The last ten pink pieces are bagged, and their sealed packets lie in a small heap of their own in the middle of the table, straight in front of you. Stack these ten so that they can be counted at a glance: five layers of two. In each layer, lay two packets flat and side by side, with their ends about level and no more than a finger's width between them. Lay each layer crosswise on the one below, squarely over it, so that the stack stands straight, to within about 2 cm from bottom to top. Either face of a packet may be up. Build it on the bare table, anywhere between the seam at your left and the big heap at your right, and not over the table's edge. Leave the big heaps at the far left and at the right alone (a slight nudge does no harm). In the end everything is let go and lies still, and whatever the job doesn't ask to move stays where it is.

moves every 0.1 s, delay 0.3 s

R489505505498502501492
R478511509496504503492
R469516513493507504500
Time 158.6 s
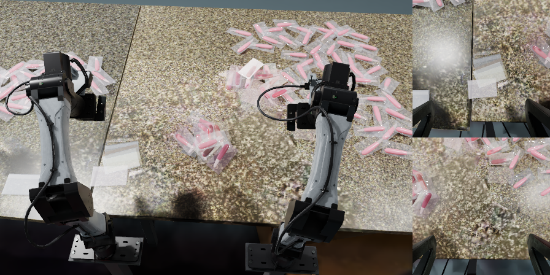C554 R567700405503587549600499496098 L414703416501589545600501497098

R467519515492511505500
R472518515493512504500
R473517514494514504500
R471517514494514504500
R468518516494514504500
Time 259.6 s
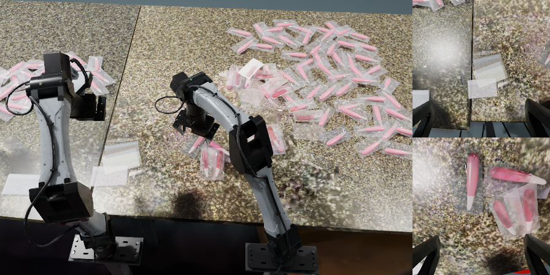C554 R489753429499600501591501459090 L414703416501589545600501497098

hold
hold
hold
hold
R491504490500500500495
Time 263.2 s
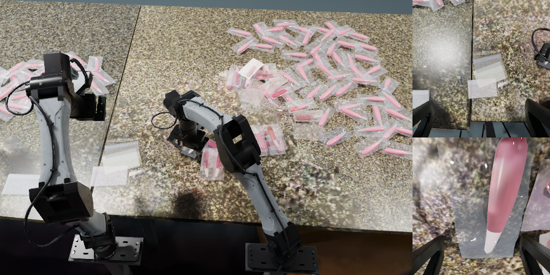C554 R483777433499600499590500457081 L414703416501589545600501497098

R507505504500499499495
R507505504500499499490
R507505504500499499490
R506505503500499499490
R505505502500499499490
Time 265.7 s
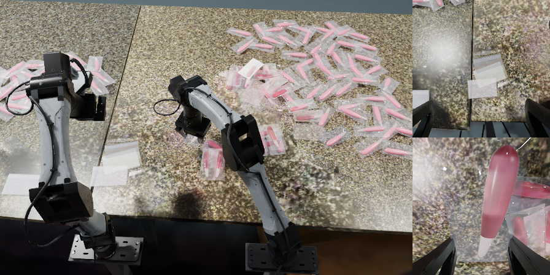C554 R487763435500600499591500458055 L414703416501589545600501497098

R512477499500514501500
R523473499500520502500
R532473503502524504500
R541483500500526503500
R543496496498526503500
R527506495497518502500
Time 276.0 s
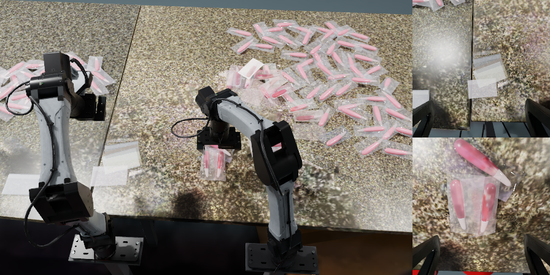C554 R508756416499600501600501499090 L414703416501589545600501497098

R503523470502498511500
R497529479503497512500
R496529484501497509500
R497526486498498506500
R496519491498499504500
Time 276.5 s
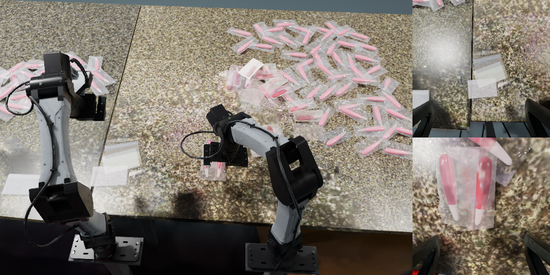C554 R510763407487598512599513501090 L414703416501589545600501497098

R496519492498499503500
R497520491496499502500
R498521490495499501500
R498519490496499501500
R498517491496499501500
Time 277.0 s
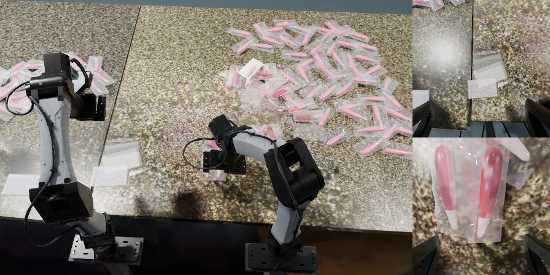C554 R509770407482597515598518503090 L414703416501589545600501497098

R498515491496500501500
R499513492496500501500
R499510491497500502500
R499509491497500502500
R500509491497500502495
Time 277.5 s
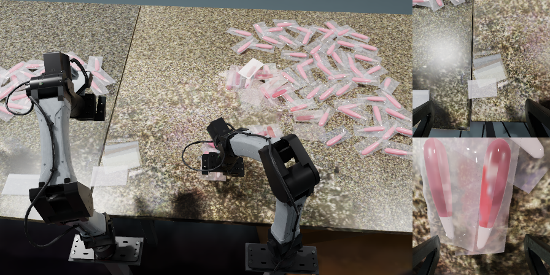C554 R508774407482597514598518503090 L414703416501589545600501497098

R500509490496500501495
R501509489496500501490
R500507491497500501490
R500506491497500501490
R498506491496500502490
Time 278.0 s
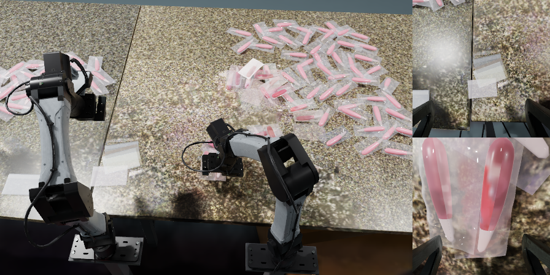C554 R508775407482597514598518504084 L414703416501589545600501497098

R497505491496500503490
R498505491496500502490
R500500492496500501490
R502494493497500500490
R502483496498500500490
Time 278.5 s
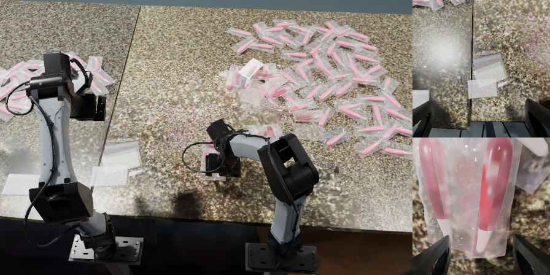C554 R508775407481597514598518503065 L414703416501589545600501497098

R502471500500500500490
R501457508502500502490
R500446519506500504495
R498455521508500505495
R498470518508499504495
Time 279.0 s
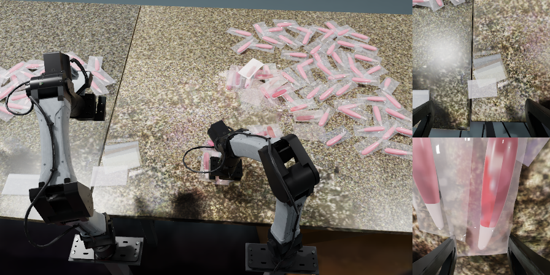C554 R510773401485599504599515502055 L414703416501589545600501497098

R499481511506499502505
R500484510505499502500
R499484510505500502500
R499484510505500502500
R499485509505500502500
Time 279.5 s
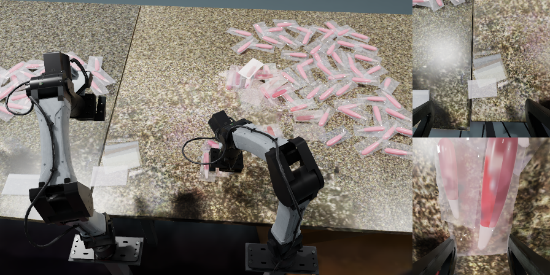C554 R509766404482598507598517502055 L414703416501589545600501497098

R500489507504500501500
R501495503
hold
hold
hold
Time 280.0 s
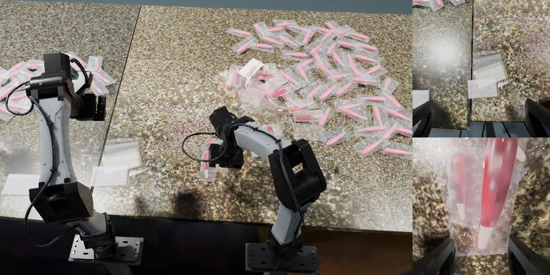C554 R509762407480597511598520504055 L414703416501589545600501497098

R504490503499492499500
R507480506498484498500
R512478516500477499500
R514484520500473499500
R518496520498471498500
R518503520497469497500
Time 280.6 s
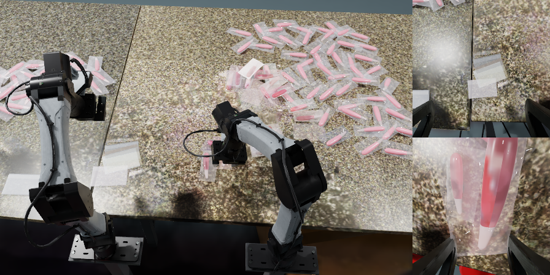C554 R512756407482598509598517510055 L414703416501589545600501497098

R519506521497469497500
R519508522497469498500
R520509523498468498500
R521510523498468498500
R522510522498468497500
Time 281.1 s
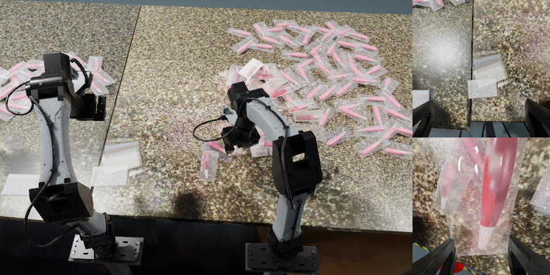C554 R521750417484599502591513540055 L414703416501589545600501497098

R523511522498468497500
R524512522499469496500
R524513523499469496500
R525512522499469495500
R525513522499470495500
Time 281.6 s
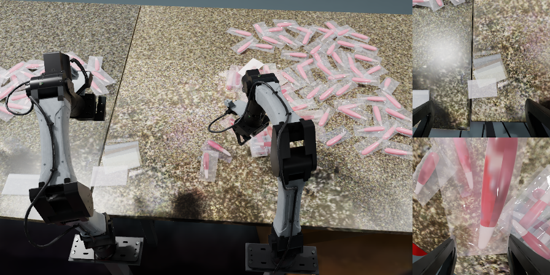C554 R532750428488599497569511572055 L414703416501589545600501497098

R527513523499470495500
R527514523498469495500
R527514523498469495500
R526515522498469496500
R526515522499470496500
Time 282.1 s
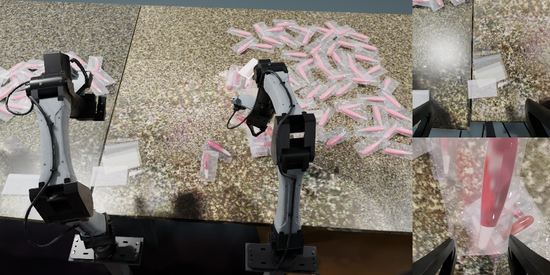C554 R543749438495600497540505591055 L414703416501589545600501497098

R526516522499470496500
R527518521498471496500
R525521520498473496500
R519522514497478497500
R512526508496486498500
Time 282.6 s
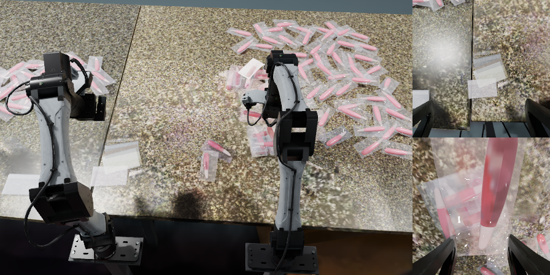C554 R552749447500600500510500599055 L414703416501589545600501497098

R507529505495492499500
R505531504495496499500
R504530503496498500500
R503528501496499500500
R501529496494499500500
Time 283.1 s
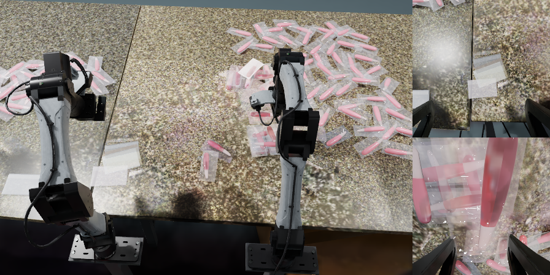C554 R559752452502600500490500599055 L414703416501589545600501497098

R500530493494499500500
R500530492494499500500
R500527489494500500500
R500520490495500500500
R500515491496500500500
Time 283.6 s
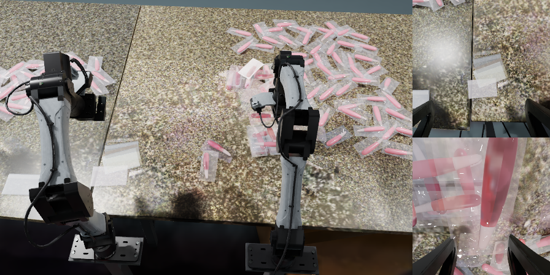C554 R560757453502600501488499599055 L414703416501589545600501497098

R500509494
R500507495
R500506495
R500506495
R500506495
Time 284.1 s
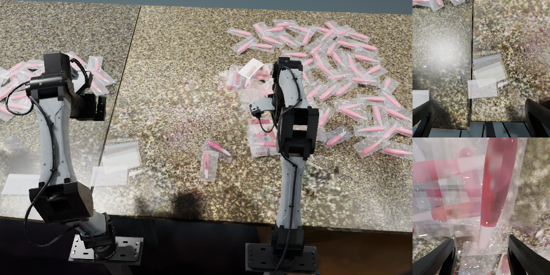C554 R560761452502600498488502599055 L414703416501589545600501497098

R501503497
hold
hold
hold
hold
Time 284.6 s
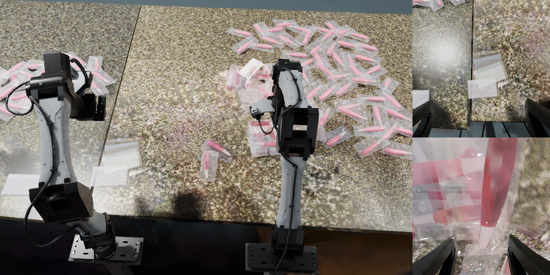C554 R560763451502600496488504599055 L414703416501589545600501497098

R500500500500500499514
R500500500500500499505
hold
hold
hold
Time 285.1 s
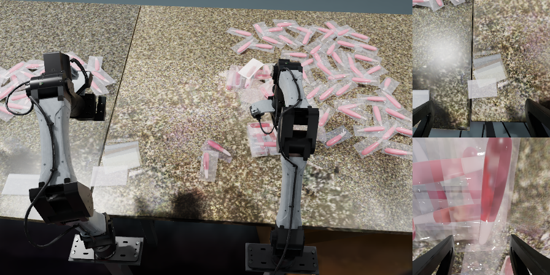C554 R560763451502600496488504599062 L414703416501589545600501497098

hold
R499498500
R499496500
R499492502
R500488504
R500477507
R500472509
R490477504501506501530
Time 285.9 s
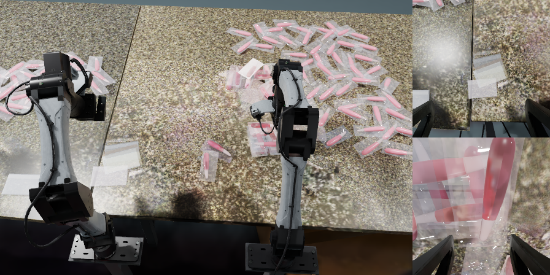C554 R560762450503600496488504599060 L414703416501589545600501497098

R480491497500511501530
R468504487497516501514
R459504480497519501500
R461499483500519501500
R463497483501521501500
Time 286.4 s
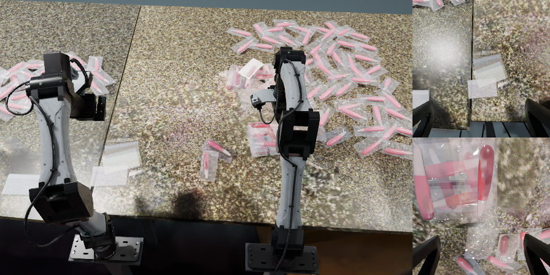C554 R558751450503600499493502600089 L414703416501589545600501497098

R463499482501523501500
R463501482500522501500
R461501481499523501500
R460501481500524501500
R463501482500523501500
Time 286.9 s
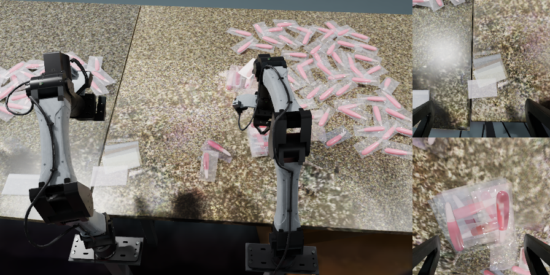C554 R543751443503600498514502599089 L414703416501589545600501497098

R461501481500523502500
R461501481500524502500
R462501481500523502500
R461501481500523502500
R459501480500524502500
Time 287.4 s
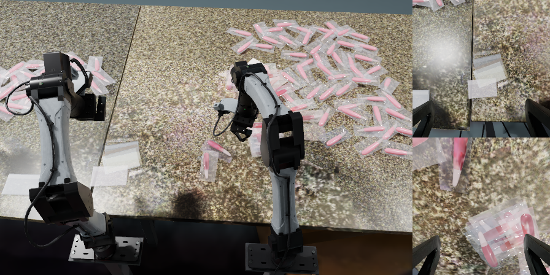C554 R529750435503600498537501593089 L414703416501589545600501497098

R462502481499523502500
R465503483499521502500
R471505486499519502500
R475505487499517503500
R478504488499515503500
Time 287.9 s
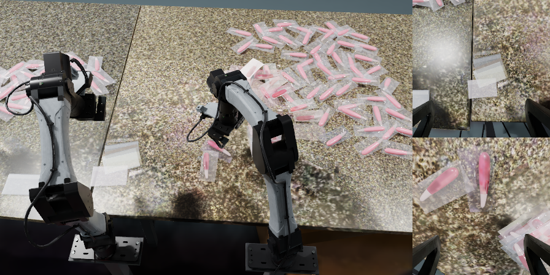C554 R514750428503600499558499582089 L414703416501589545600501497098

R481503490499512502500
R484504492499510502500
R487507494499508502500
R489508494499507502500
R489508494498506502500
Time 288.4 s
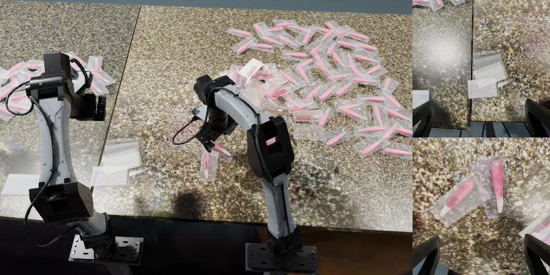C554 R507752424503600499571498571090 L414703416501589545600501497098

R489507494498506502500
R489507494499505502500
R490506495499527502500
R492504495498548502500
R493502497499566502500
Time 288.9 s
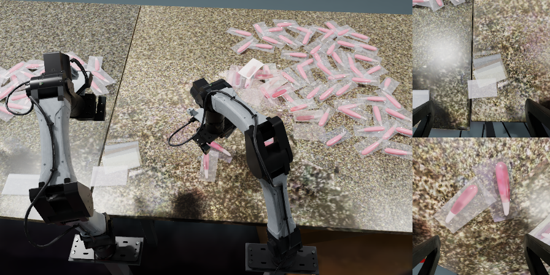C554 R505754423503600500576498565090 L414703416501589545600501497098

R493502497499575502500
R494502497499556502500
R494502497499535502500
R494502497499518502500
R494502497499509502500
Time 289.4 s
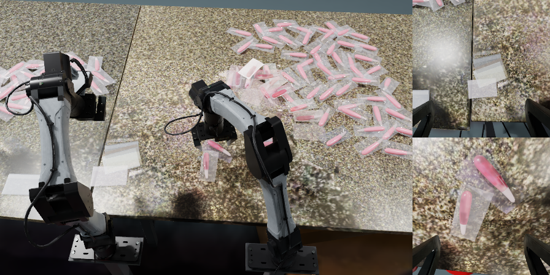C554 R504755422502600500599498511090 L414703416501589545600501497098

R494501498499505502500
R494501498499503502500
R495501498
R496501499
R498501499
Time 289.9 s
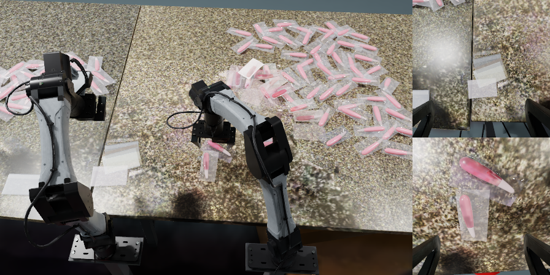C554 R504755422502600499599498489090 L414703416501589545600501497098

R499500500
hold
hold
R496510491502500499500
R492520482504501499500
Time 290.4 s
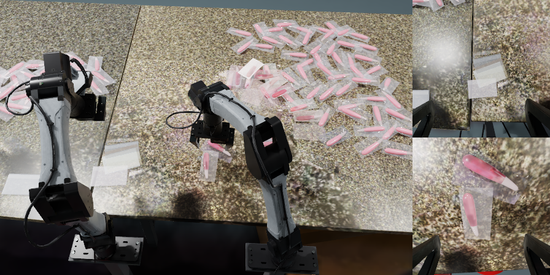C554 R503755421500600499599500488090 L414703416501589545600501497098

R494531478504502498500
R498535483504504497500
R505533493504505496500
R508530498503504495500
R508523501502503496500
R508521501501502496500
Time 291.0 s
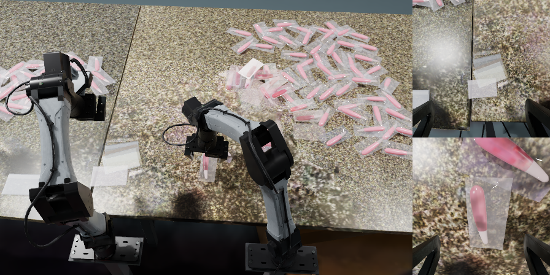C554 R498766416498600504599503488090 L414703416501589545600501497098

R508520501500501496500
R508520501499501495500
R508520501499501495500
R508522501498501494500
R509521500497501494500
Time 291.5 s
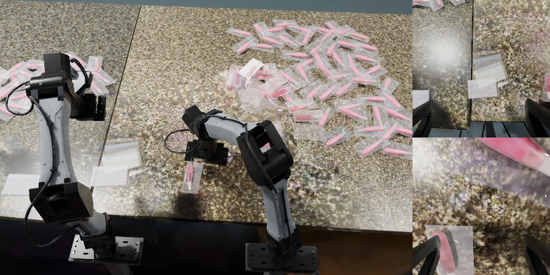C554 R498772416497600508599504486090 L414703416501589545600501497098

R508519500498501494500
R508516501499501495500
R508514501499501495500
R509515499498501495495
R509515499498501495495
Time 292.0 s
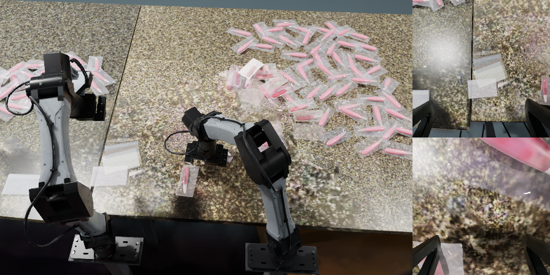C554 R497775417497600508599504485090 L414703416501589545600501497098

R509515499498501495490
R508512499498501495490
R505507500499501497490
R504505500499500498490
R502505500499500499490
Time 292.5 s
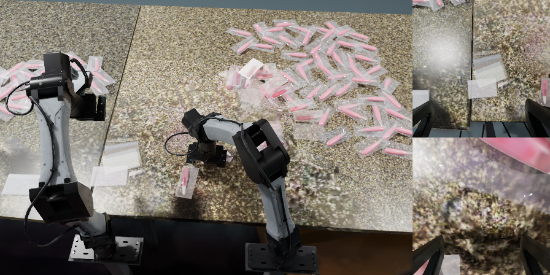C554 R498777416499600507599502485079 L414703416501589545600501497098

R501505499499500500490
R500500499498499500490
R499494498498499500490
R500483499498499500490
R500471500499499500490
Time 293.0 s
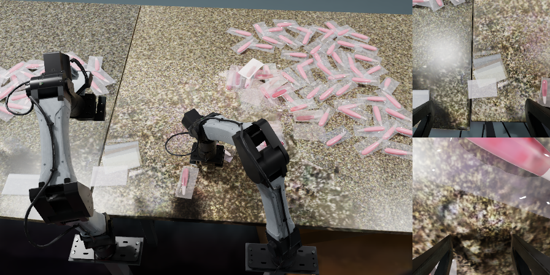C554 R499777417501600508599500485061 L414703416501589545600501497098

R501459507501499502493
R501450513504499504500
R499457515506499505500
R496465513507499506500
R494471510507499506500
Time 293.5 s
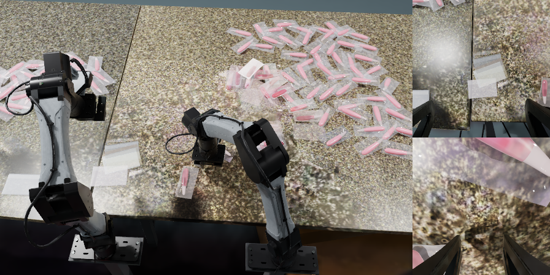C554 R502773414506600501599494485045 L414703416501589545600501497098

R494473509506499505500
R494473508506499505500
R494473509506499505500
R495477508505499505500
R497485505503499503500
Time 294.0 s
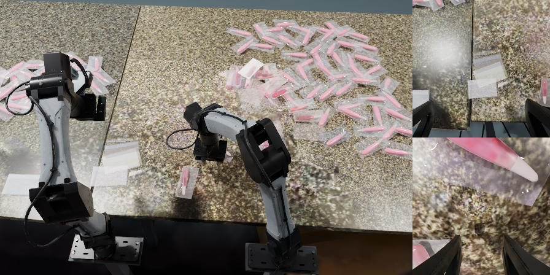C554 R502770415506600502599495484045 L414703416501589545600501497098

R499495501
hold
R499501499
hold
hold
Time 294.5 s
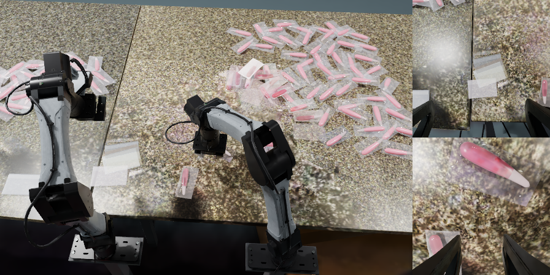C554 R501763418502600507599499485045 L414703416501589545600501497098

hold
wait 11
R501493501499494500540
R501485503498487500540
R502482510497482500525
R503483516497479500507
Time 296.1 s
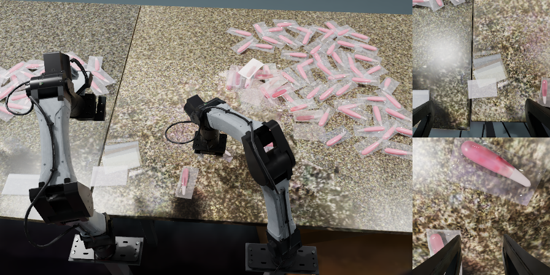C554 R501763418501600507599499486055 L414703416501589545600501497098

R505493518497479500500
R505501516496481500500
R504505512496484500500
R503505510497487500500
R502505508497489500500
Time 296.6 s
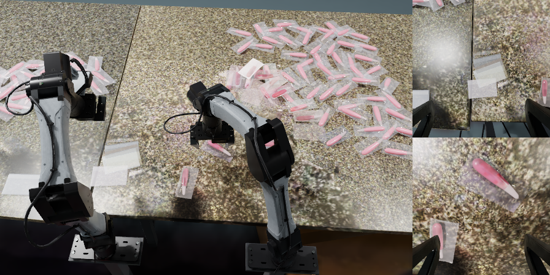C554 R503754423501600504600499505090 L414703416501589545600501497098

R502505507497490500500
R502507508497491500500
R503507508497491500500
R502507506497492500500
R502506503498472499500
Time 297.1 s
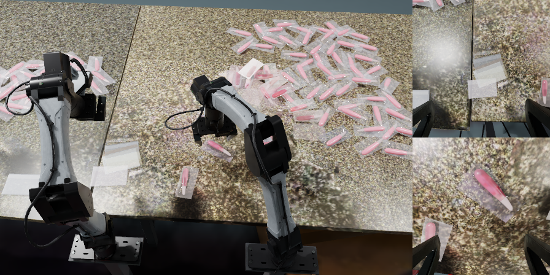C554 R504754427500600502598500521090 L414703416501589545600501497098

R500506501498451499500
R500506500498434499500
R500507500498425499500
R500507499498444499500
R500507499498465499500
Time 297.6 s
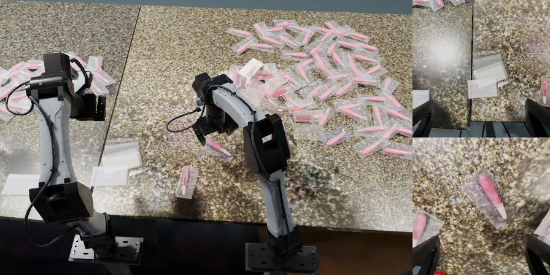C554 R505754429500600501583499555090 L414703416501589545600501497098

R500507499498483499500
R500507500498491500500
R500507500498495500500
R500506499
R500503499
